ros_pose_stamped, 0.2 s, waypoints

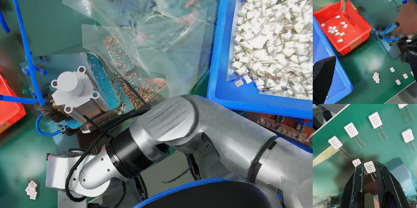R 158 134 33, 7 1 -100, 42 91 4, 11. L 161 285 205, 75 -30 -59, -34 -94 4, 82. Camera 103 12 747, 17 -6 -98, -34 -94 0
right_pose: {position: {x: 0.1584, y: 0.1339, z: 0.0331}, orientation: {x: 0.214, y: 0.976, z: 0.013, w: 0.035}}
right_gripper: {position: 0.0111}
left_pose: {position: {x: 0.1607, y: 0.2850, z: 0.2046}, orientation: {x: 0.879, y: -0.148, z: 0.444, w: 0.095}}
left_gripper: {position: 0.0822}

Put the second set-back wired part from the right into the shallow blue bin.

right_pose: {position: {x: 0.1535, y: 0.1253, z: 0.0397}, orientation: {x: 0.229, y: 0.973, z: 0.014, w: 0.015}}
right_gripper: {position: 0.0000}
left_pose: {position: {x: 0.1607, y: 0.2851, z: 0.2046}, orientation: {x: 0.879, y: -0.148, z: 0.444, w: 0.095}}
